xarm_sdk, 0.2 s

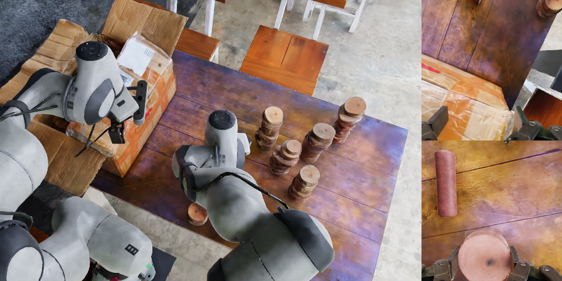R 370 157 77, 1 3 -100, -19 -98 -3, 64. L 307 431 264, -1 0 -100, -92 -40 1, 88. Camera -108 -40 1269, 43 19 -88, 41 -91 0
right.set_servo_cartesian([369.7, 157.2, 77.2, -178.4, -0.2, -10.9])
right.set_gripper_position(622)
left.set_servo_cartesian([307.1, 431.3, 263.5, 179.6, 0.0, -66.5])
left.set_gripper_position(850)

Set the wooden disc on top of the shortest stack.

right.set_servo_cartesian([365.6, 149.6, 86.8, -180.0, 0.1, -11.8])
right.set_gripper_position(234)
left.set_servo_cartesian([307.2, 431.6, 263.5, 179.6, 0.1, -66.4])
left.set_gripper_position(846)
